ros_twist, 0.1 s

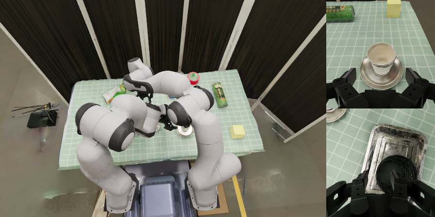R 511 90 141, -32 -16 -94, -45 89 0, 40. L 366 -104 130, 4 -76 -65, -100 -4 -1, 85. Camera -175 -13 1234, 50 -1 -86, -3 -100 -1

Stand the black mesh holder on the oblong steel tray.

right_twist: {linear: {x: 0.001, y: 0.000, z: 0.003}, angular: {x: 0.00, y: 0.00, z: 0.00}}
right_gripper: {position: 0.040}
left_twist: {linear: {x: -0.003, y: 0.000, z: -0.004}, angular: {x: 0.00, y: 0.00, z: 0.00}}
left_gripper: {position: 0.085}
